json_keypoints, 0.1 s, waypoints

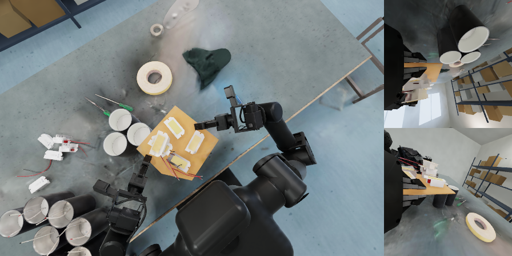R 304 -151 227, 47 80 -37, 13 -48 -87, 16. L 314 93 226, 59 -67 -45, 10 -49 86, 12. Camera 188 -40 928, 18 -12 -98, -59 -81 -1
{"right": {"points": [247.2, -246.8, 271.7, 301.9, -142.5, 242.4, 306.4, -159.6, 211.6]}, "left": {"points": [243.7, 173.4, 280.1, 315.9, 85.0, 239.8, 312.6, 101.0, 211.9]}}

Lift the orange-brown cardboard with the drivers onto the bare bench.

{"right": {"points": [243.0, -248.6, 267.9, 298.9, -148.0, 232.1, 301.5, -158.2, 213.9]}, "left": {"points": [241.5, 170.4, 278.0, 312.9, 84.8, 232.5, 310.9, 94.7, 215.2]}}
